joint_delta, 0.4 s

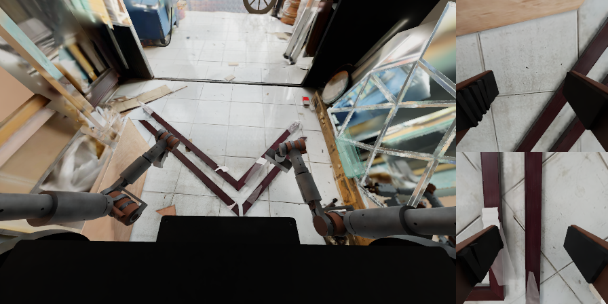R joints -80 98 96 -82 -21 79 50, 595 -289 145, 23 -21 -95, -66 -75 1, 68. L joints -107 -95 106 -70 15 92 -109, 612 398 153, 5 31 -95, 99 -16 1, 69. Torso joints 28. Base. Camera 157 1 972, 54 1 -84, 1 -100 0

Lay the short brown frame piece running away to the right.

done
